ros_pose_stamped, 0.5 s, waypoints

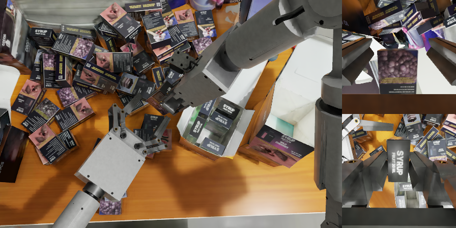R 532 -101 241, 10 33 -94, 82 -57 -11, 25. L 530 -57 157, 82 -48 -31, 57 75 34, 67. Camera 353 -82 728, 28 -3 -96, -2 -100 2
right_pose: {position: {x: 0.5317, y: -0.1009, z: 0.2414}, orientation: {x: -0.876, y: -0.449, z: -0.122, w: 0.125}}
right_gripper: {position: 0.0246}
left_pose: {position: {x: 0.5299, y: -0.0573, z: 0.1573}, orientation: {x: 0.348, y: 0.731, z: -0.048, w: 0.585}}
left_gripper: {position: 0.0666}

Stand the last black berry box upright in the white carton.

right_pose: {position: {x: 0.5298, y: -0.1089, z: 0.2635}, orientation: {x: -0.876, y: -0.448, z: -0.125, w: 0.126}}
right_gripper: {position: 0.0176}
left_pose: {position: {x: 0.5139, y: -0.0480, z: 0.1757}, orientation: {x: 0.350, y: 0.730, z: -0.047, w: 0.585}}
left_gripper: {position: 0.0676}
